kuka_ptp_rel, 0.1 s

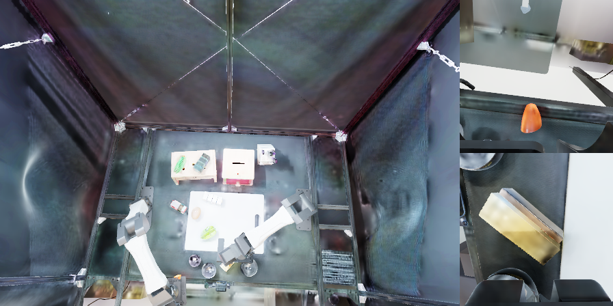R joints 36 110 77 -50 -10 36, -230 -121 32, -21 1 -98, 98 -4 -21, 4. L joints -65 121 101 -71 1 22, -313 198 64, 1 1 -100, -10 99 1, 60. Camera -277 -31 1345, 39 1 -92, 2 -100 0

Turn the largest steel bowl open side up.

R: PTP_REL {A1 0.05, A2 0.02, A3 0.04, A4 0.00, A5 0.03, A6 0.03}
R: GRIP(0.0)
L: PTP_REL {A1 0.03, A2 0.06, A3 0.07, A4 -0.04, A5 -0.01, A6 0.04}
L: GRIP(59.9)
